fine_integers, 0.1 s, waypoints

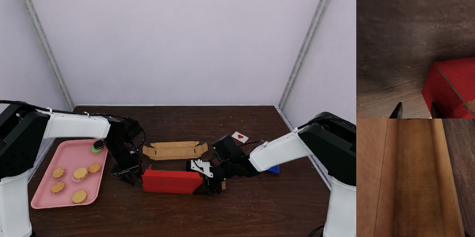R 246 -67 13, 4 71 -70, 100 -5 0, 62. L 248 143 34, -24 -35 -90, 11 -93 34, 33. Camera -161 -2 665, 77 0 -64, 0 -100 0
24627,-6736,1343,-18083,-17100,-7564,6204,24786,14296,3355,27587,884,-3650,3302

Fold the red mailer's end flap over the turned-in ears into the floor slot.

24305,-6548,1159,-18020,-17331,-7503,5926,25258,11913,3708,28681,-99,-2888,2963
